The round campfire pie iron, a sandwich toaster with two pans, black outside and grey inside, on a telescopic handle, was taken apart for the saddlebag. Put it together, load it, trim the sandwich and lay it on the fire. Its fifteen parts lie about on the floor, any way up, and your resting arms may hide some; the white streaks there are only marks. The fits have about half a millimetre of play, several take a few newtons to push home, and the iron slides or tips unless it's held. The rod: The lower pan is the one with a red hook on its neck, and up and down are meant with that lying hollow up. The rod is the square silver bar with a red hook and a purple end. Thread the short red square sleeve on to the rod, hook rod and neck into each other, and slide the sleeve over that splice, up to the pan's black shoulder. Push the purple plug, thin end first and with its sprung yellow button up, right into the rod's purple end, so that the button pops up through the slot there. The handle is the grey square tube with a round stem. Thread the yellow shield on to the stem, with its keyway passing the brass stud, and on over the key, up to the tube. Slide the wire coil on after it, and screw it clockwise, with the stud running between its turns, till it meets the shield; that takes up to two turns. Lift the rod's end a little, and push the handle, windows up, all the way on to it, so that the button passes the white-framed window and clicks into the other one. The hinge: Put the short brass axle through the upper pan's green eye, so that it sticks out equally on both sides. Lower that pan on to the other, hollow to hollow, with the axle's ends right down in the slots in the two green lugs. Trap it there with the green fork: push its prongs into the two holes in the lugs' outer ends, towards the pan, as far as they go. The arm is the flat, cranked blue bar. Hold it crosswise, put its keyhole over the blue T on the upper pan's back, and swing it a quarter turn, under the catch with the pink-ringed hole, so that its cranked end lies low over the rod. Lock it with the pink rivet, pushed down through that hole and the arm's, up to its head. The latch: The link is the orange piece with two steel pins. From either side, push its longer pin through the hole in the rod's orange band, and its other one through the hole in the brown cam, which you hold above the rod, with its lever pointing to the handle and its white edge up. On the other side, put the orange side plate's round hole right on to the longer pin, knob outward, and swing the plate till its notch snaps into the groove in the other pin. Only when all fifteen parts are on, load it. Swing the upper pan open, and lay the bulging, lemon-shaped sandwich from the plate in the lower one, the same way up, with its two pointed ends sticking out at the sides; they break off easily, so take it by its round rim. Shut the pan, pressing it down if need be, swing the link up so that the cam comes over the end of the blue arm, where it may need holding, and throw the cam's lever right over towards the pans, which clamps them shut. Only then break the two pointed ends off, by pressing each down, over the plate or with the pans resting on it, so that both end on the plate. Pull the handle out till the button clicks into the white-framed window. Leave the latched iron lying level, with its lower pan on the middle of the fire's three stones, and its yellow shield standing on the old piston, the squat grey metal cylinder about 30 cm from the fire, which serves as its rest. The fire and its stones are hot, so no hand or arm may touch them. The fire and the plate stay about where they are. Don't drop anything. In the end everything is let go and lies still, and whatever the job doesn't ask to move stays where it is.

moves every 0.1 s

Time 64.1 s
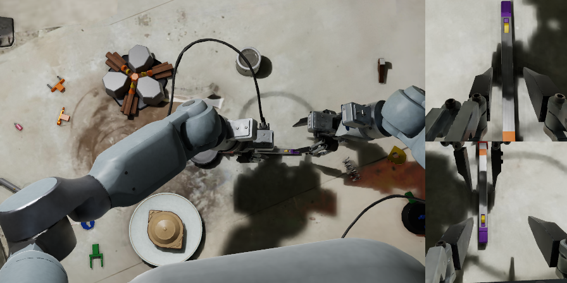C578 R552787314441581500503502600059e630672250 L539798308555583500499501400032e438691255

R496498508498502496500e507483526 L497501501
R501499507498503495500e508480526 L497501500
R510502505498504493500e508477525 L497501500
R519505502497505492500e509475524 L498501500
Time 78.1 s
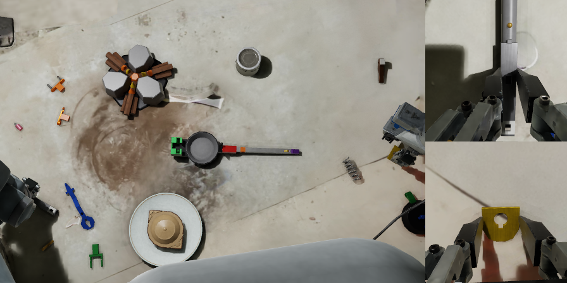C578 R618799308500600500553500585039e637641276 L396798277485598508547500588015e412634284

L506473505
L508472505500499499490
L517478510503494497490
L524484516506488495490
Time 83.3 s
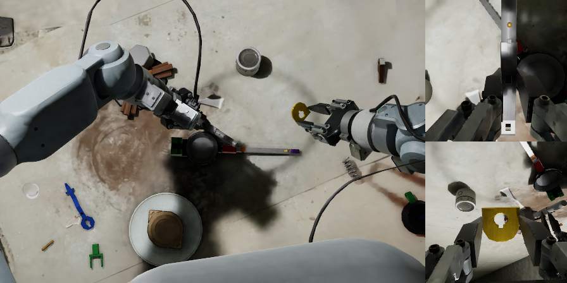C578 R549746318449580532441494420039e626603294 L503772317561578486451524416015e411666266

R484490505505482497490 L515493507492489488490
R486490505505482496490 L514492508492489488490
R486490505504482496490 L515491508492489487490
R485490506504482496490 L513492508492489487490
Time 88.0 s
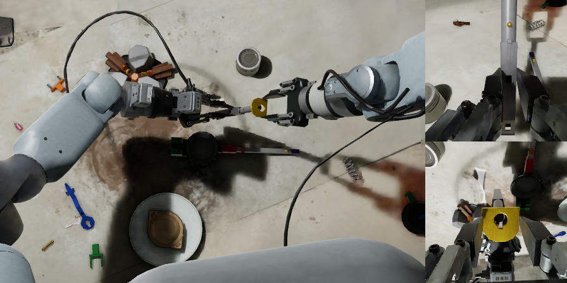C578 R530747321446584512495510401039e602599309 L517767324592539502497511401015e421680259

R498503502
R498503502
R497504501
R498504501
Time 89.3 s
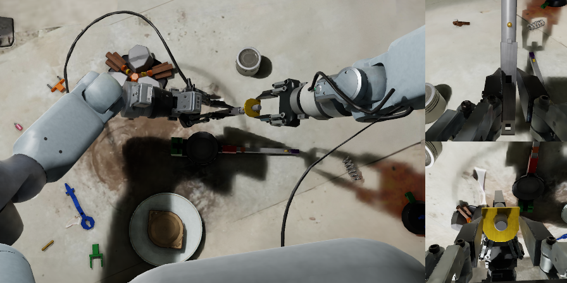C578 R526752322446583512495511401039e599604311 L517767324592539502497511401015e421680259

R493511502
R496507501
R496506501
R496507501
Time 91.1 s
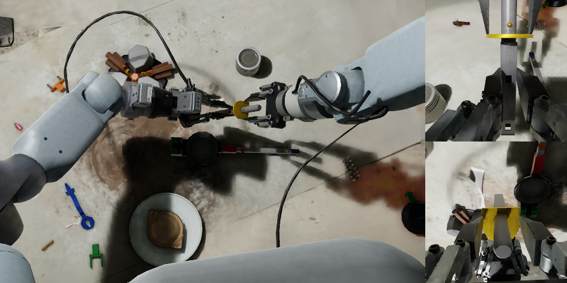C578 R521759323446584512494510401039e594612314 L517767324592539502497511401015e421680259

R498504501
R498503500
hold
hold
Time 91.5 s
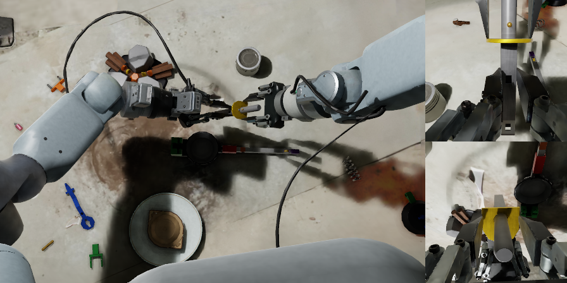C578 R520760324446584511495510401039e593613315 L517767325592539502497511401015e421680259

hold
R500500500500499500516
R500500500500499500516
R500500500500500500514
R500500500500500500505
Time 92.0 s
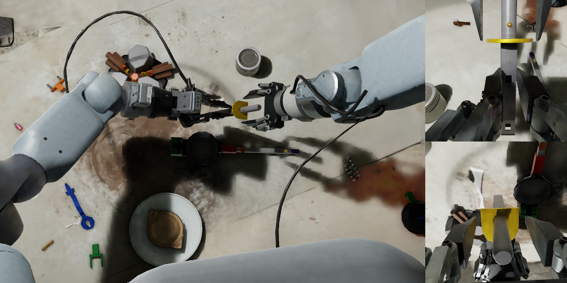C578 R520761323446584511495510401053e593612315 L517767325592538502497511401015e421680259

hold
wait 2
R506491499
R512482498
R517475497
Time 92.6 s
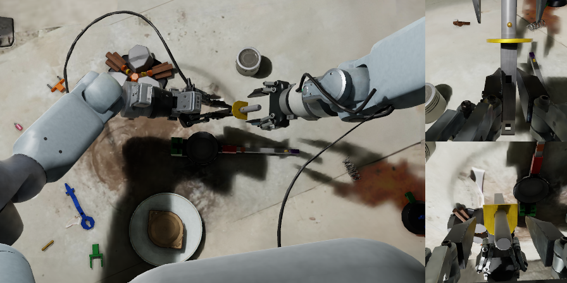C578 R523756323446584511495510401054e596608313 L517767325592539502497511401015e421680259

R518471495
R520470493500499500500
R520471493501498499500
R522476491505494496491
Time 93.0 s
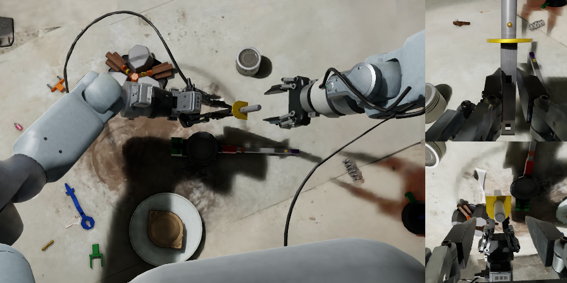C578 R532745321447584511499512401053e602596308 L517767325592539502497511401015e421680259

R524479489508490494491
R523486487509489493493
R521490488511488492500
R519494487510488492500
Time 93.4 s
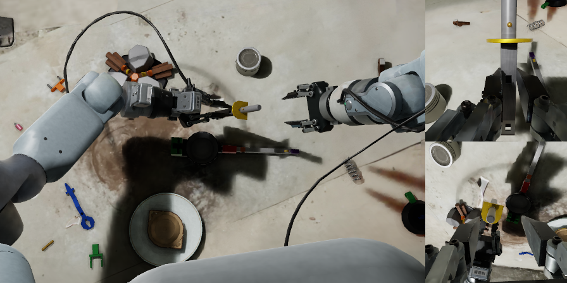C578 R541740318453587516518527405045e603587305 L517767325592539502497511401015e421680259

R518495487510488492500
R511497492506493495500
R509497492504494496500
R511497494507492495500e507497495
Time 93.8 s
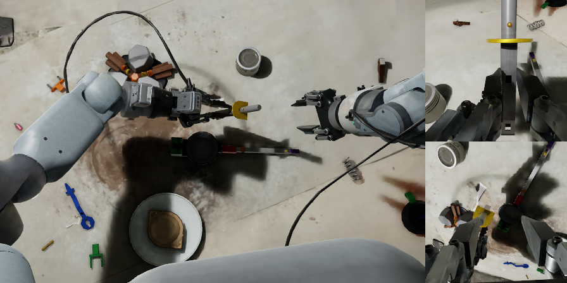C578 R545738315457588519530534411045e600584305 L517767325592539502497511401015e421680259

R511498493506493495500e510498494
R506498495503497498500
R504498497503497498500
R506498497504496497500
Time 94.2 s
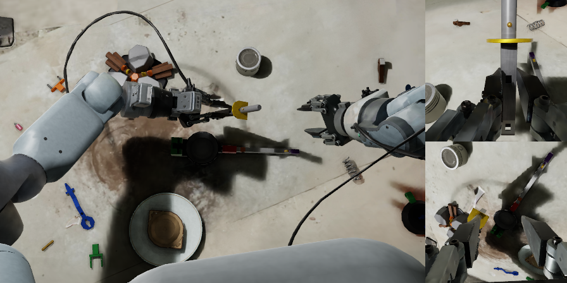C578 R549738313460589523540539417045e603584304 L517767325592539502497511401015e421680259

R507498496504495497500e509499494
R507498496503495497500e511500493
R506498496503496497500
R505498497503497498500
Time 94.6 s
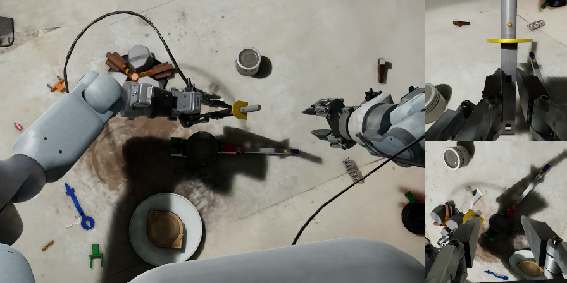C578 R551737312462589525547542422045e605584303 L517767325592539502497511401015e421680259

R503499497
hold
hold
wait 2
R499500500e501501500
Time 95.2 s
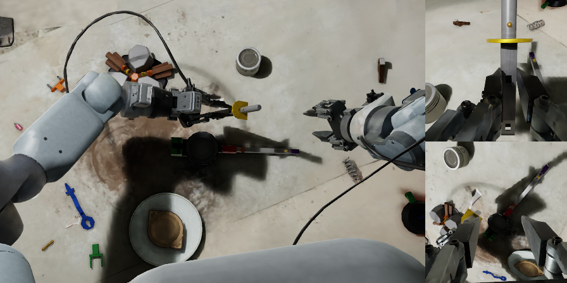C578 R552737311462589525548542423045e605584303 L517767325592539502497511401015e421680259

R495502499499502501500e501504501
R489505497497504503500e502510503
R484509495496506504500e503515505
R480511495495508505500e505520505
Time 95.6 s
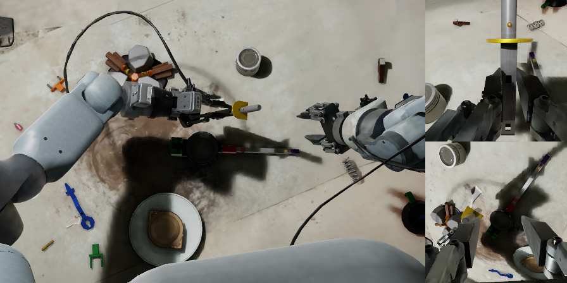C578 R547740310461589524540540418045e606588304 L517767325592539502497511401015e421680259

R476513493494510506500e506524505
R472515492492512507500e507529505
R469515490491514508500e508532505
R467515489490516509500e508535503
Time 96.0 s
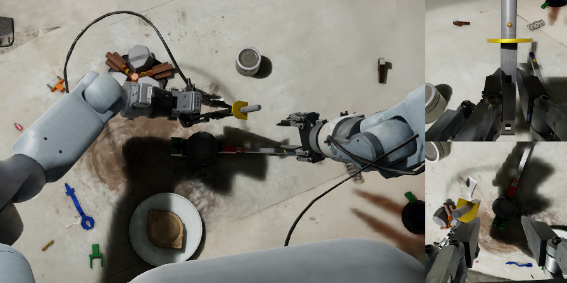C578 R537746306457588521519532407045e609600306 L517767325592539502497511401015e421680259

R466516487488517509500e510538501
R465516487486519510500e511541498
R465515487485522510500e511542495
R467514487484523509500e512544492
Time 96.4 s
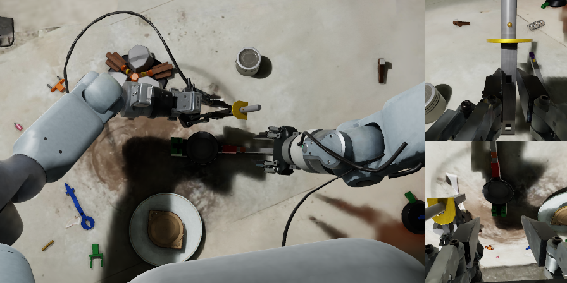C578 R525751300453587517491514401045e613614305 L517767325592539502497511401015e421680259

R468513487483524509500e513544488
R471512488481526509500e514543485
R475511489480528509500e514542481
R479510491479529509500e515541477
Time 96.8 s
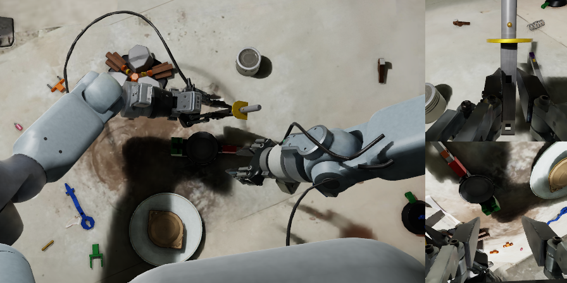C578 R513757293448585510450479416045e619634298 L517767325592539502497511401015e421680259

R483510492478529508500e515539473
R488510495478530508500e515536471
R493510497477531507500e515532468
R498510498477531506500e515529466
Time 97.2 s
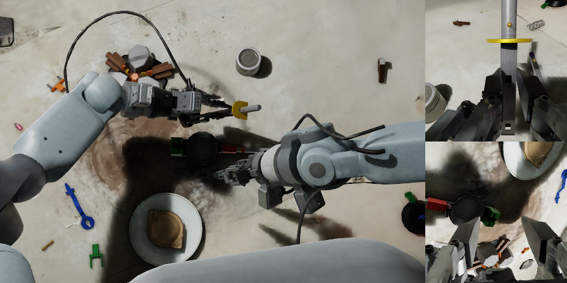C578 R509761289444583505424451458045e626648286 L517767325592539502497511401015e421680259

R503509501478530506500e515525464
R509509502478530506500e515520463
R515509505478530505500e515516463
R519509506479530505500e514512463
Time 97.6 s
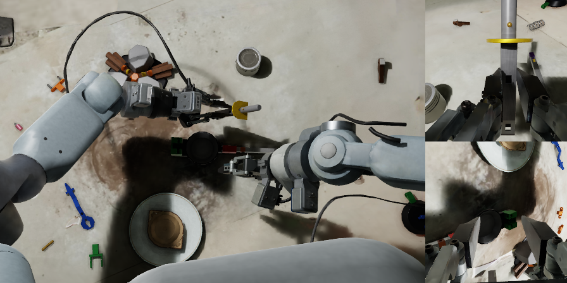C578 R513764290440580502421440513045e633655272 L517767325592539502497511401015e421680259

R523509507480529504500e513508464
R527508508482528504500e512505466
R529507510483527504500e512501468
R532508510484526503500e511499470
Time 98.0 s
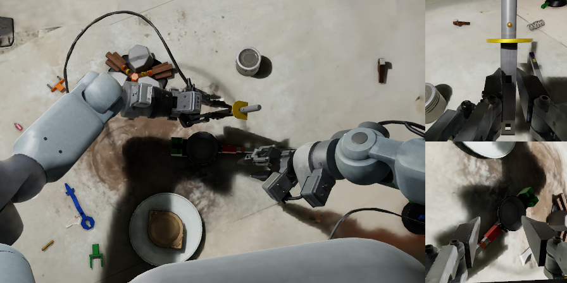C578 R523767292437577505439447558045e639657258 L517767325592539502497511401015e421680259

R533507511486524503500e510497472
R535506510488522502500e509495474
R534504510489520502500e508494477
R532503510490518502500e507493481
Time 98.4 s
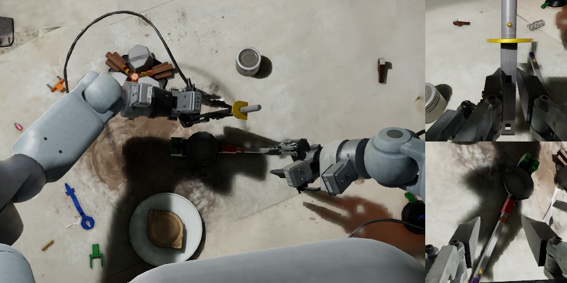C578 R536768297436577510463458583045e643655249 L517767325592539502497511401015e421680259

R530503509492516502500e506493484
R527502508493514501500e505493486
R523502506495512501500e504494488
R519501506496510501500e503495491
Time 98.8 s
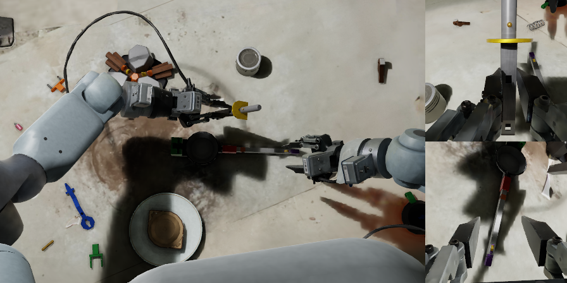C578 R545768300437576515480466592045e645652244 L517767325592539502497511401015e421680259

R515502504497507500500e502496493
R510501504499504500500e501498496
R505501501e501499498
R503501501
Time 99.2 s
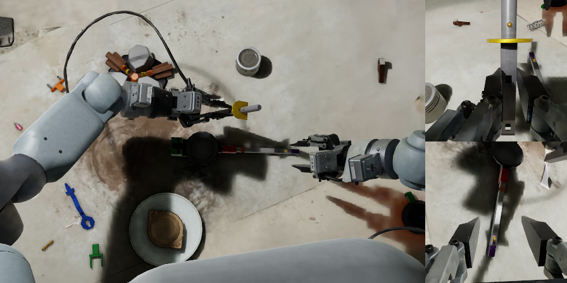C578 R548769300438576516485468593045e645651242 L517767325592539502497511401015e421680259

hold
hold
hold
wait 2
R498501501499502501500e499503498
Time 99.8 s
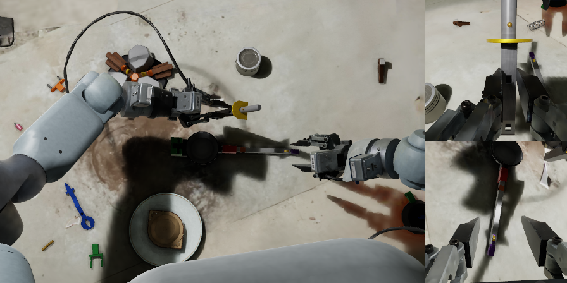C578 R548769301437576517486468594045e645652241 L517767325592539502497511401015e421680259

R494503504497507505500e496511491
R492507507495514510500e491521481
R497513509493522514500e486528470
R510518511492529515500e482530459
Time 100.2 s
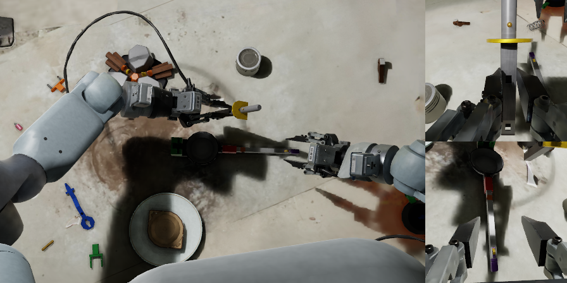C578 R545771305431567527514476596045e641660232 L517767325592539502497511401015e421680259

R529525508491534515500e478528450
R550530501490538513500e476522443
R570536489490539510500e474514440
R581536476491538507500e474507442
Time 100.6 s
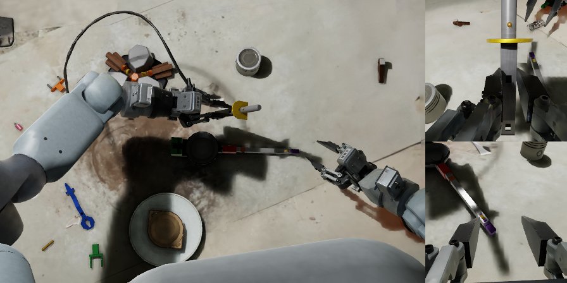C578 R566782305441560554565496575045e632669210 L517767325592539502497511401015e421680259

R584533466492535504500e476500448
R572525464494527502500e481497460
R547516474496516500500e488497476
R519506490498506499500e495498491
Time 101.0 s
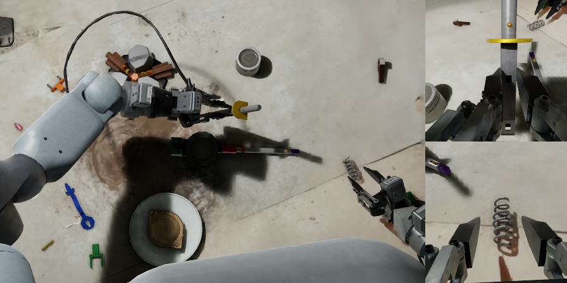C578 R591791295460563566586502550045e626668195 L517767325592539502497511401015e421680259

R503500499
hold
hold
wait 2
R498508501500501500500
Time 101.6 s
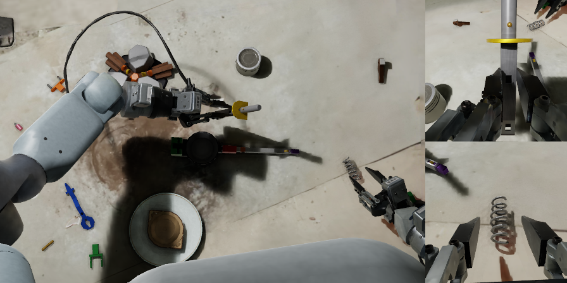C578 R591791295460563566587502550045e626668195 L517767325592539502497511401015e421680259

R497513503501502500500
R497513503
R497510503
R497507505
